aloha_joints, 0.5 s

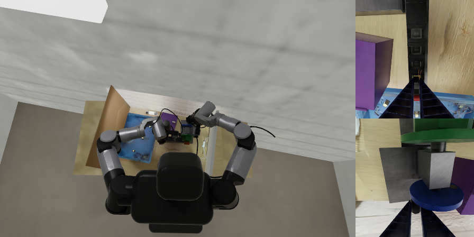R joints 94 -173 -86 -81 85 -52 -37, 433 -112 89, 0 16 -99, 2 99 16, 17. L joints -63 41 -68 -100 64 79 110, 327 82 66, -1 -10 -100, -100 4 1, 11. Camera 66 -12 1362, 30 0 -95, 2 -100 1
[-1.099, 0.719, -1.193, -1.739, 1.121, 1.375, 1.926, 0.11, 1.633, -3.012, -1.496, -1.413, 1.489, -0.901, -0.638, 0.16]

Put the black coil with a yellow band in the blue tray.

[-1.197, 0.749, -1.317, -1.740, 1.190, 1.280, 1.883, 0.01, 1.633, -3.012, -1.496, -1.413, 1.489, -0.901, -0.638, 0.00]
